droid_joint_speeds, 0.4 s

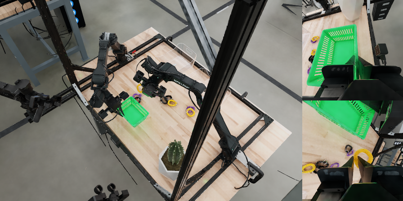R joints 10 130 125 -57 -11 -107, -117 72 182, -26 43 -86, -41 76 51, 9. L joints -46 124 101 -44 -35 -36, -291 53 129, 18 -63 -75, -98 -2 -22, 4. Camera -596 -547 1223, 37 43 -83, 76 -65 0

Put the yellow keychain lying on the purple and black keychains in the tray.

[0.19, -0.22, -0.03, 0.02, 0.11, -0.45, 1.00, 0.00, 0.00, 0.00, 0.00, 0.00, 0.00, 1.00]
